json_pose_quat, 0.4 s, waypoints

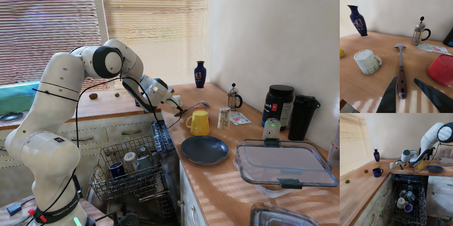R 800 -10 51, 65 -31 -69, -43 -90 0, 47. Camera -174 -577 517, 76 50 -40, 53 -84 -4
{"arm": {"position": [0.800, -0.010, 0.051], "rotation": [0.087, 0.897, -0.203, 0.383], "gripper": 0.047}}

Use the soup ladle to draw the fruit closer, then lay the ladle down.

{"arm": {"position": [0.817, -0.009, 0.025], "rotation": [0.091, 0.889, -0.207, 0.400], "gripper": 0.046}}
